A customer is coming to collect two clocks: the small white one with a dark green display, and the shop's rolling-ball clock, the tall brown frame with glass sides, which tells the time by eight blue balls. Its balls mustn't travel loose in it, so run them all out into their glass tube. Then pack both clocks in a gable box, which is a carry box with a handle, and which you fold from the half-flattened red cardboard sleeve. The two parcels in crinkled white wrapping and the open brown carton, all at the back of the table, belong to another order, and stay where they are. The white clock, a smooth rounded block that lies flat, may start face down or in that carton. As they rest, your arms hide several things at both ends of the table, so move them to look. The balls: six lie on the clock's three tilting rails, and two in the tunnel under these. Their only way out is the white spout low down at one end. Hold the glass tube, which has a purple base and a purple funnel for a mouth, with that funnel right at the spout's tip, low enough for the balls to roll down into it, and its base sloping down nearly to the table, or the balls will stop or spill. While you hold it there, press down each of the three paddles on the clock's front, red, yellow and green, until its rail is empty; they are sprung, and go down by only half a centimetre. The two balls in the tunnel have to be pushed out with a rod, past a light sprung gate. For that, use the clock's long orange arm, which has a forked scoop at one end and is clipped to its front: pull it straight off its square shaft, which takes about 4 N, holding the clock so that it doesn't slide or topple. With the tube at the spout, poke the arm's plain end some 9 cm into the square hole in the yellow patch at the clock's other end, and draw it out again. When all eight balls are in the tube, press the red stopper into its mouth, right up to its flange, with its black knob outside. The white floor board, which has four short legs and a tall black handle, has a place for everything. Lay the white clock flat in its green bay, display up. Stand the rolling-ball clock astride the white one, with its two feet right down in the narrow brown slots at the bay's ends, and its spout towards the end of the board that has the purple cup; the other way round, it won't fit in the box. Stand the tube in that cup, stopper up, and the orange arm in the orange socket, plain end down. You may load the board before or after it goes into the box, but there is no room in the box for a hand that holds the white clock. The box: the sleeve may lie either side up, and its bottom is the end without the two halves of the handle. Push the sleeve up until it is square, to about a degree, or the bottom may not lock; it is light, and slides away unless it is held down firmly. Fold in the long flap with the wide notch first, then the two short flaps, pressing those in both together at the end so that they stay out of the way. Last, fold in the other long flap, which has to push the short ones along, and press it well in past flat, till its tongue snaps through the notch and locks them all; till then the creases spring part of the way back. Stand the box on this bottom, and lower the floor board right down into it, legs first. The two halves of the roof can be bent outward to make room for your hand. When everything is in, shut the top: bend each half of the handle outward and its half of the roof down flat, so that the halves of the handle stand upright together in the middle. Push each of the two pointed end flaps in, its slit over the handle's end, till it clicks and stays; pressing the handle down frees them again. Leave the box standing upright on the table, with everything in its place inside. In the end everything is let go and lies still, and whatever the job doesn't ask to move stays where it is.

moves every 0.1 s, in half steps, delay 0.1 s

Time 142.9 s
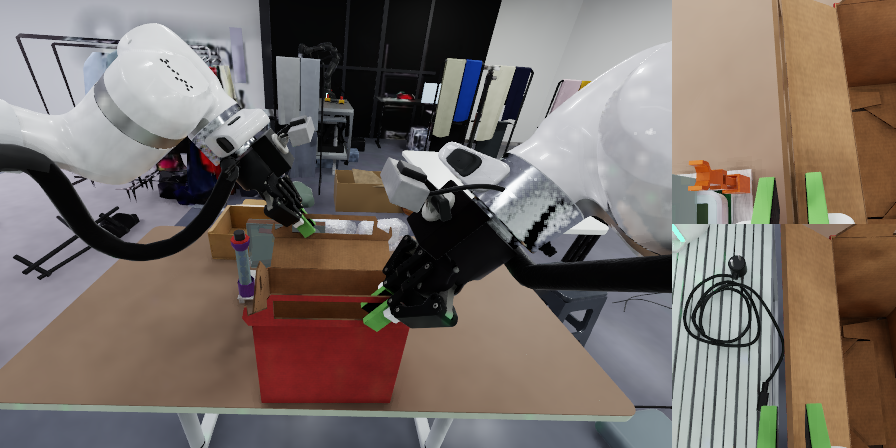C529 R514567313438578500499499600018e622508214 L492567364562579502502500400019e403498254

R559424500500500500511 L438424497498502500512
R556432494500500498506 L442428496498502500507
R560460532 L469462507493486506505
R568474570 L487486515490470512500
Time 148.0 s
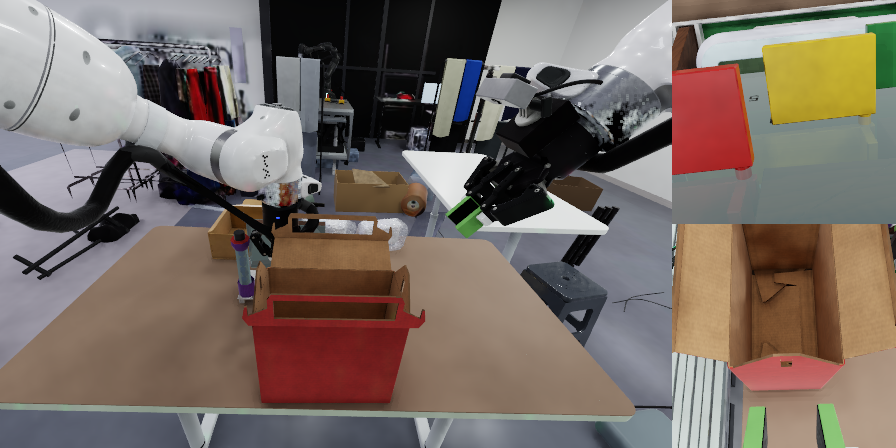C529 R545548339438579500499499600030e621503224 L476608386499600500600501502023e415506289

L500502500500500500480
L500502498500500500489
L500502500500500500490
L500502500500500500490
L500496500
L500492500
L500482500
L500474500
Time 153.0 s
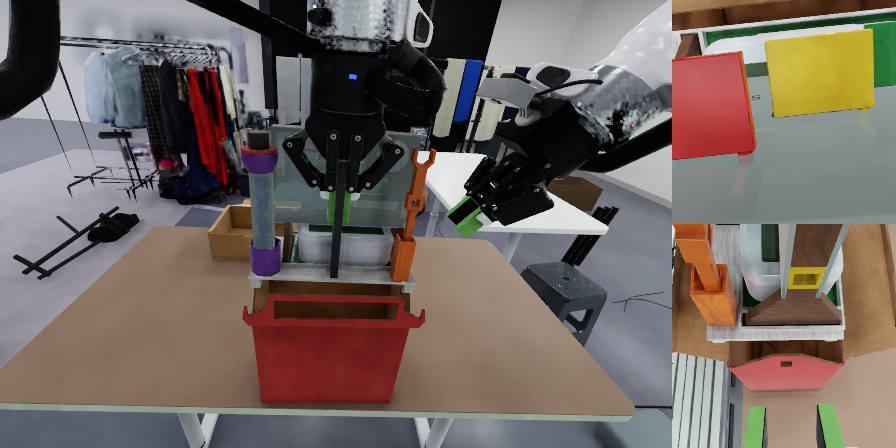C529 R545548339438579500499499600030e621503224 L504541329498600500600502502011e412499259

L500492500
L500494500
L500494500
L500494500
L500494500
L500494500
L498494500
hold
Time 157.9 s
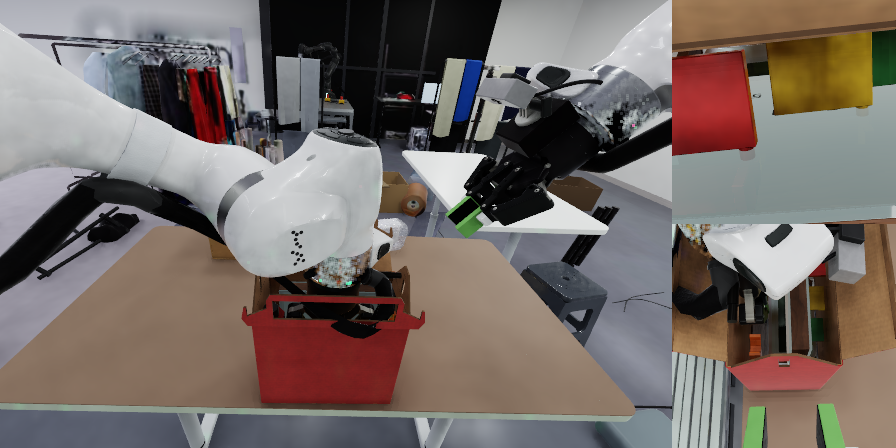C529 R545548339438579500499499600030e621503224 L504605330500600504600500502025e413499260

L499506496
L502506498
hold
hold
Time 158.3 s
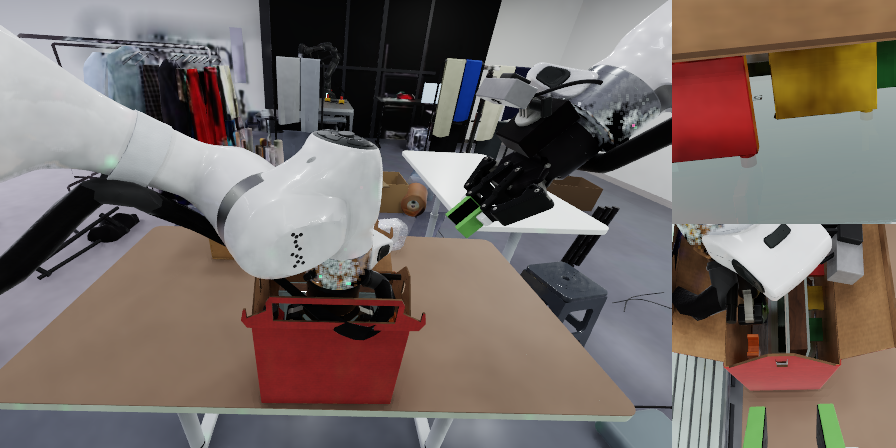C529 R545548339438579500499499600030e621503224 L503606330499600504600501502025e413499259

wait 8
L500472498
L500444498
L500404498
L498390500
L498388500
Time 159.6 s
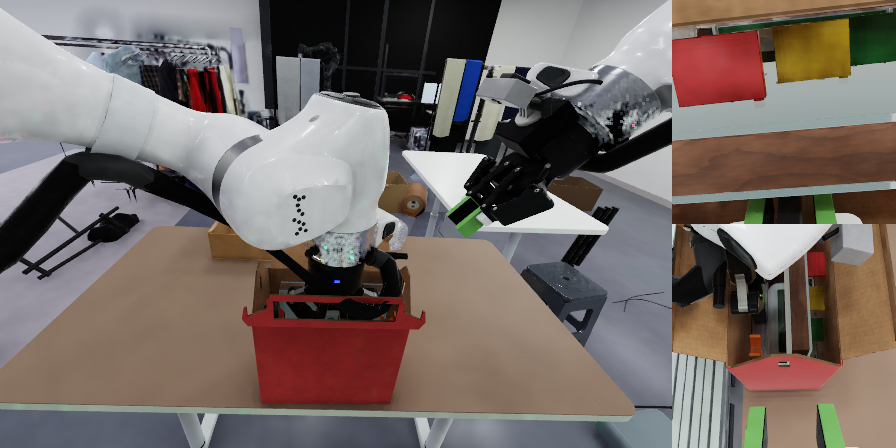C529 R545548339438579500499499600030e621503224 L504593330499600505600501502025e411498256

L500390500
L498386500
L498384500
L495398505500508498500
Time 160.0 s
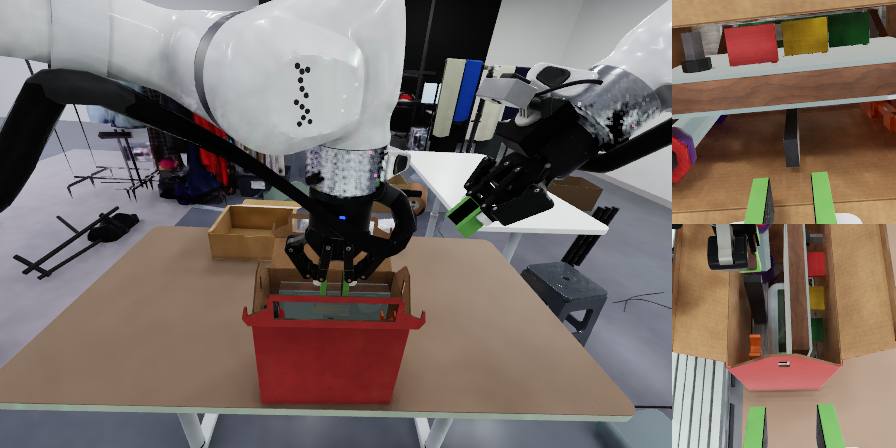C529 R545548339438579500499499600030e621503224 L504571330499600505600501502025e409498253

L492412510503514495500
L482442522508526490500
L476462530512538487500
L471480535513544485500
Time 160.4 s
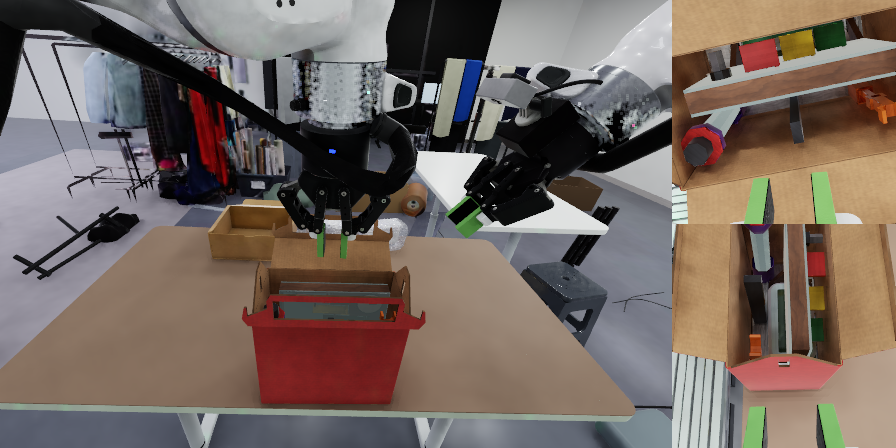C529 R545548339438579500499499600030e621503224 L502556333504600509599497487025e406498251

L471488537515548483500
L471486537515548483500
L469486537517548482500
L471486539515548483500
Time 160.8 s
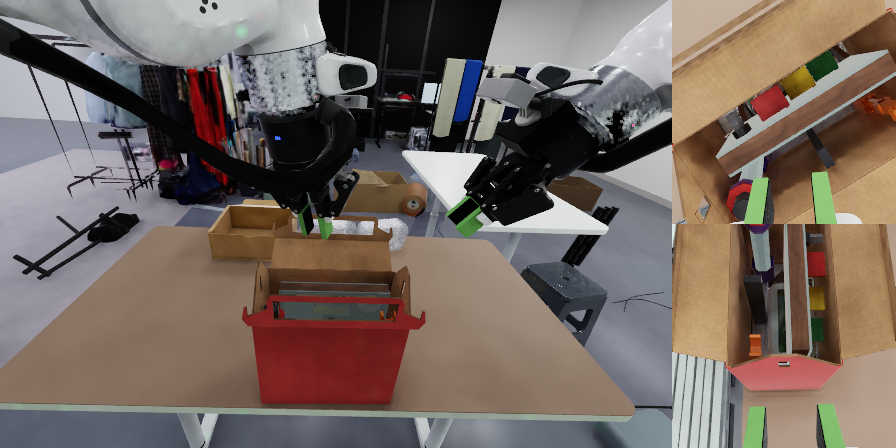C529 R545548339438579500499499600030e621503224 L496553341519597515588490454025e399499245

L473486538515548483500
L471486539515550483500
L473482536517550482500
R480504474 L471484535517548482500
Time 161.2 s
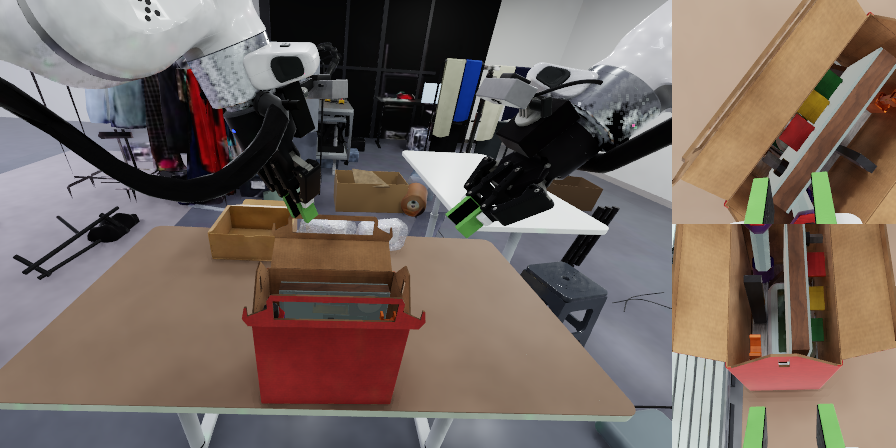C529 R545548339438579500499499600030e621503224 L491551349536592516565488425025e393499244

R458510447 L473484536517548482500
R444512430500500500506 L473482536515550483500
R450514435500502500506 L471482539515550483500
R453512440500502500509 L473480538515550483500
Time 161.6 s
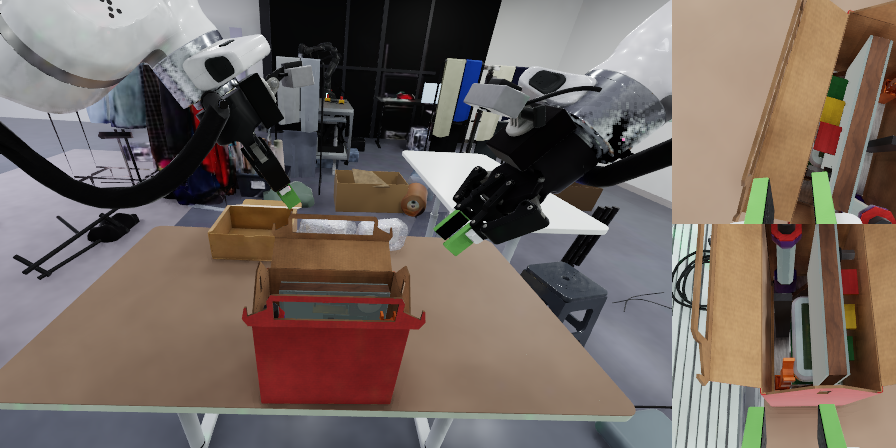C529 R537550328438579499498500600034e623506218 L485549357551585511533492406025e388500247

R451514441 L475480538517550482500
R451512443500500502507 L485508528510534488520
R457512450 L497536517505518493520
R473508469 L507536505503508495517
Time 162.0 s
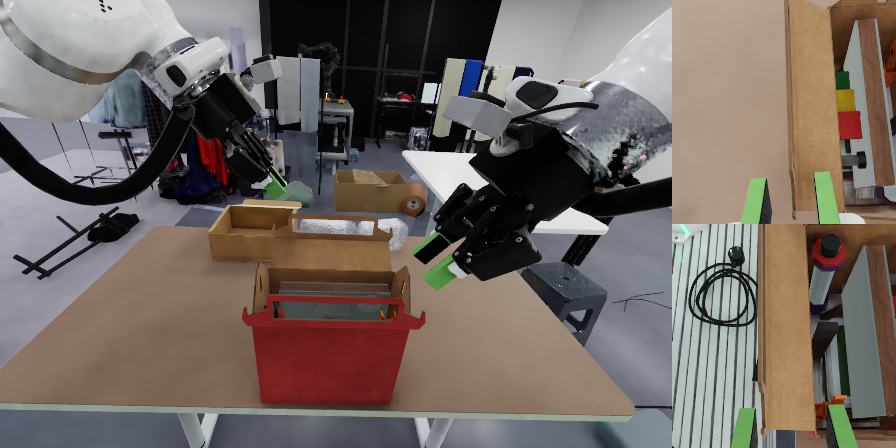C529 R527552316438578499498500600042e626511212 L480550363560580502505498400032e387499253

R484504481 L503516505503504495507
R495500495 L495496503
L498492500
L500492500
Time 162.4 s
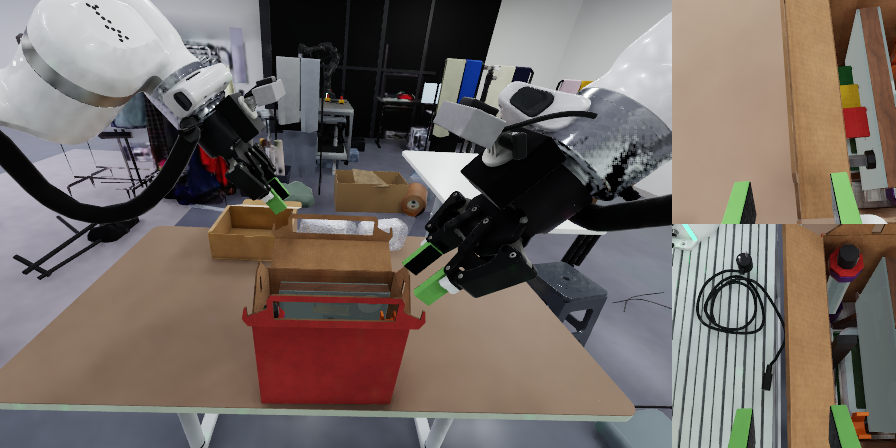C529 R525553313438578499499500600043e627512210 L481555364561579501502499400045e388499255

L498492500
L498492500
L498494500
L498494500
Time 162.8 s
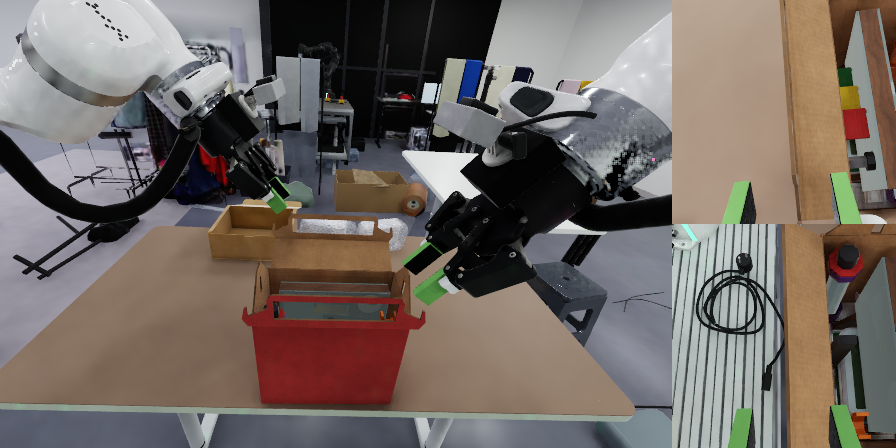C529 R524553313438578499499500600043e627512210 L481554364561579501502500400045e388499255

L498494500
L498494500
L498494500
L498494500
L498496498
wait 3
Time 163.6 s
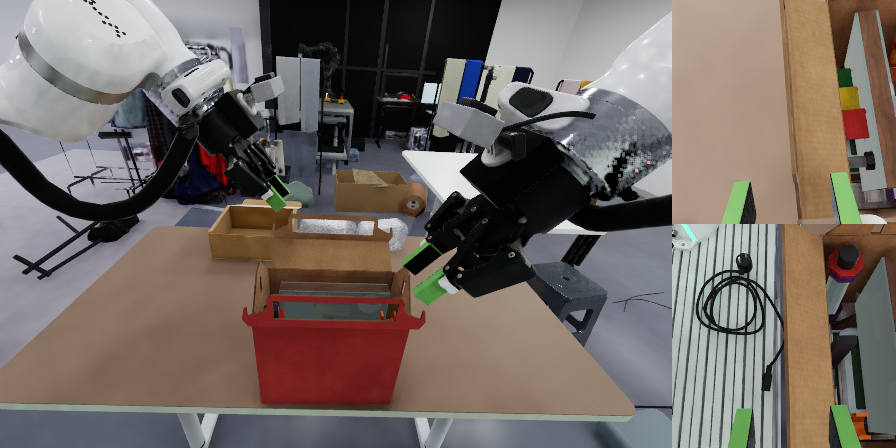C529 R524553313438578499499500600043e627512211 L481554364562579501502500400045e388499255

hold
R483522497500500500489 L520524500502500500489
R465546497500500500489 L538548498502500500489
R454560497502502500482 L549560502500500500483
R459552498502502500491 L546552505500500500491
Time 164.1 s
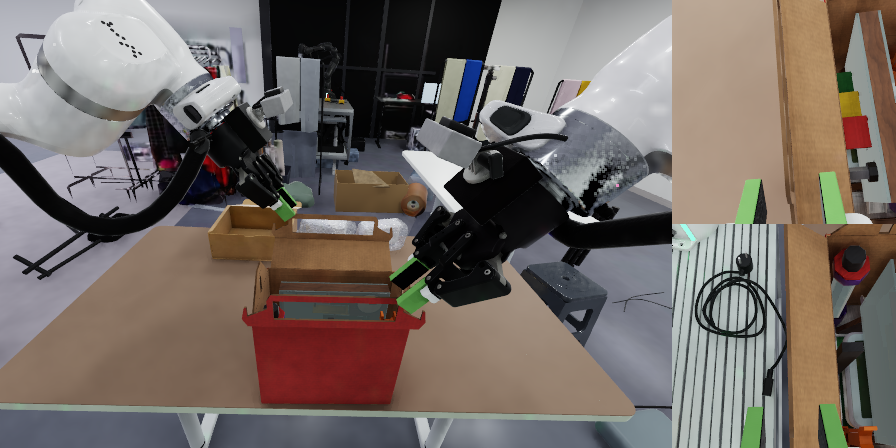C529 R520559312438578499499500600031e626511212 L485560363562579501502500400032e389499255

R469536498500500500485 L534536505500500500485
R473534499500500500493 L529534502502500500492
R486518501500500500478 L517520503502500500479
R495506497500500500484 L507504503500500500484
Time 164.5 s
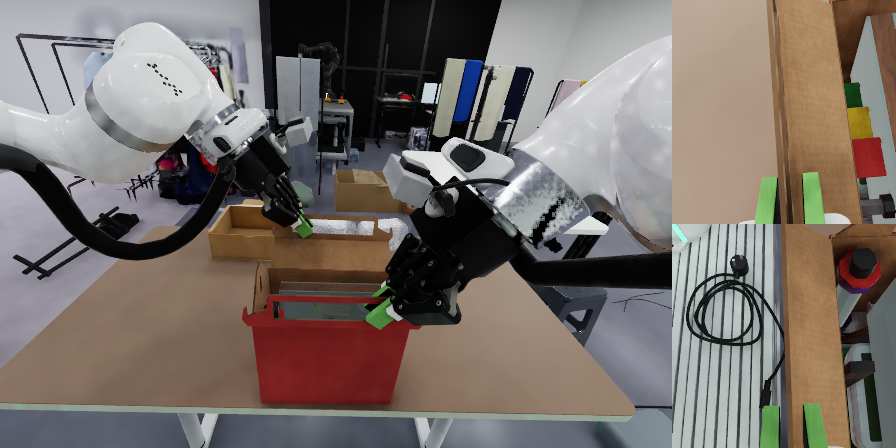C529 R514567313438579500500500600014e624508215 L492568363562579501501500400014e393498259

R502494498500500502486 L500496502500500500488
hold
hold
hold
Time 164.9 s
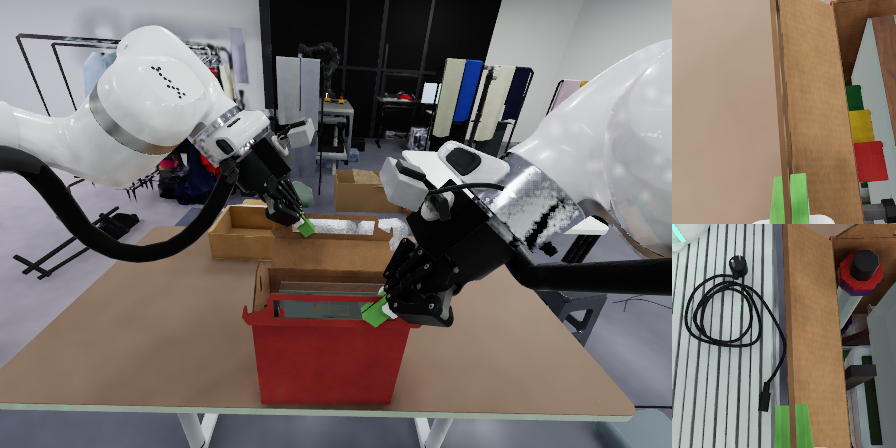C529 R513567312438579500500499600003e624508216 L492568363562579501501500400003e394498259

hold
hold
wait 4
R500492510 L498488490
R501482522 L499478478
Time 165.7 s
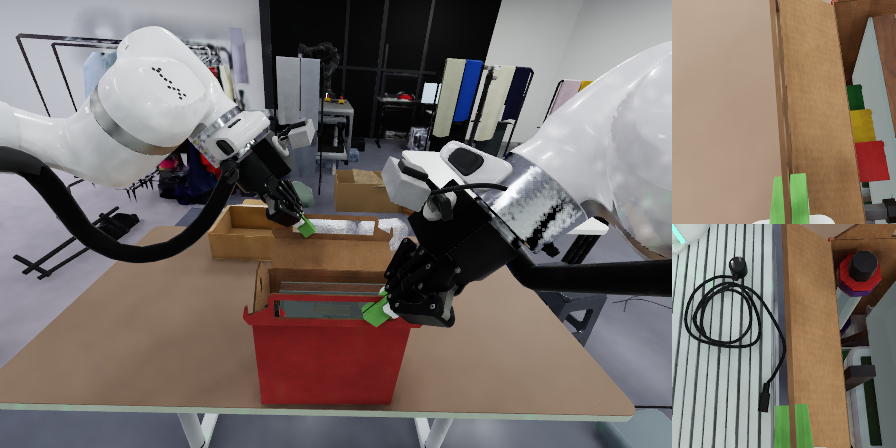C529 R513567313438578500500499600003e624508216 L492568363562579501501500400003e393498259

R499478535 L498472464
R498482539 L498476462
R498488539 L496486462
R500492539 L498490462
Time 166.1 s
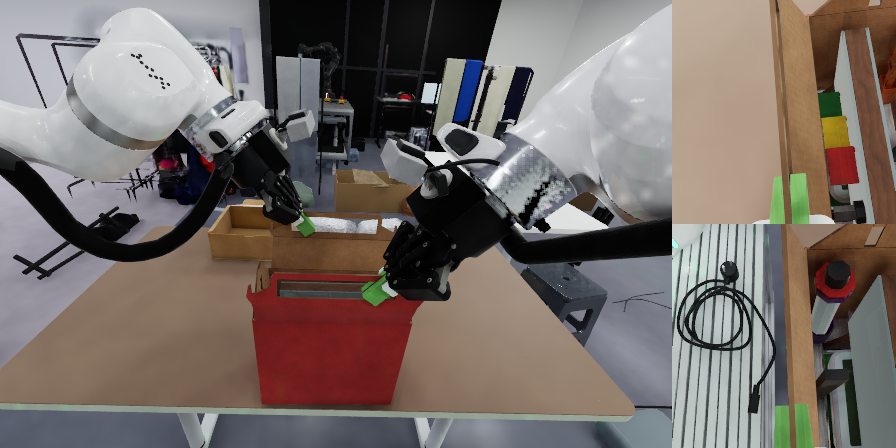C529 R513563318438578500500500600003e622505220 L493564357562579501501500400003e390499255

R500498541 L497496458
R499504543 L497500456
R499510543 L497506458
R500514541 L497512458
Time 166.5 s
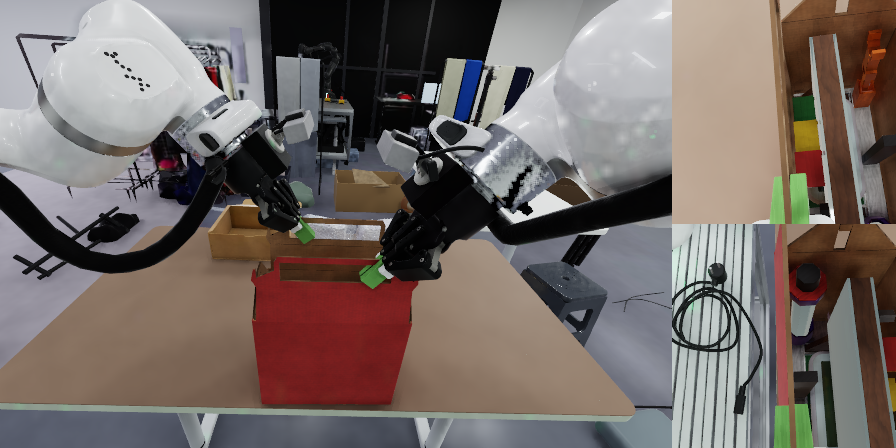C529 R513563326438578500500500600003e619502225 L493563350562579501502501400003e385500250

R500520539 L498518460
R500524537 L498524460
R501518524500500498514 L497516474498500500514
R500508510500500498509 L498506488498500500510
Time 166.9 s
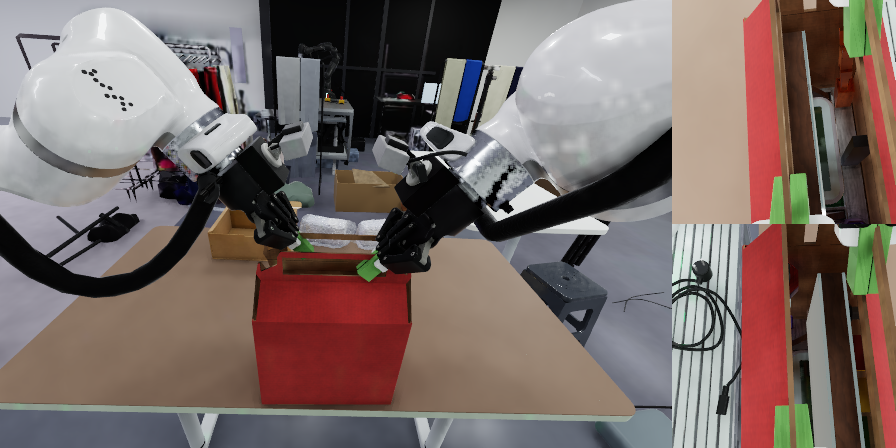C529 R513566332438578500500500600003e616500231 L493566343562579502502501400004e382501246

R500502502502498498508 L498500498498500500508
L503500493
R517482503 L484480493
R533458503 L466458493
